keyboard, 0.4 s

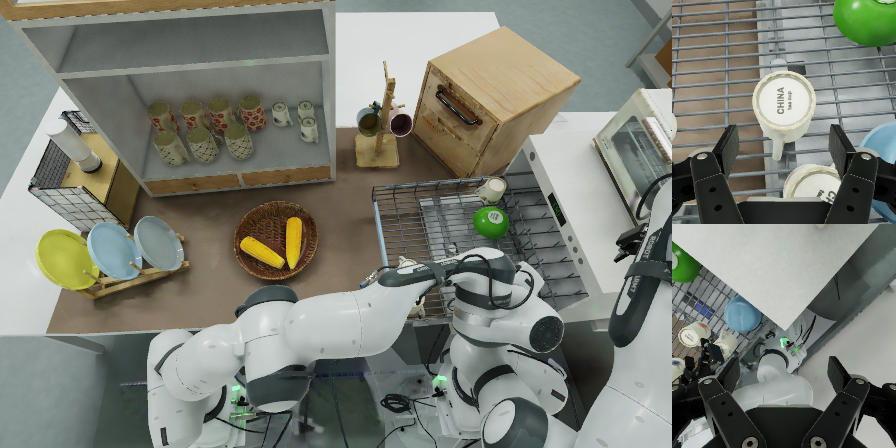R 591 659 254, 0 100 -1, 72 -1 -70, 88. L 362 898 351, -2 78 63, 100 1 2, 71. Camera 1090, 0 87 49, 100 0 0

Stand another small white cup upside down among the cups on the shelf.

L> s1 x1
